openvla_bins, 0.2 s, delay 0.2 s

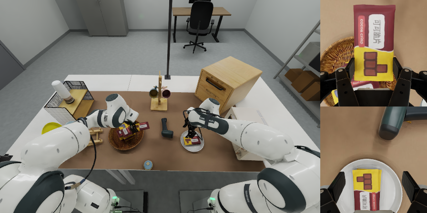R 187 194 966, -35 65 67, -7 -73 68, 87. L -177 154 944, 23 60 77, 29 71 -64, 66. Camera 964, -1 -65 -76

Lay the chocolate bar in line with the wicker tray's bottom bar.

147 138 136 128 128 125 255 105 130 131 128 121 118 77
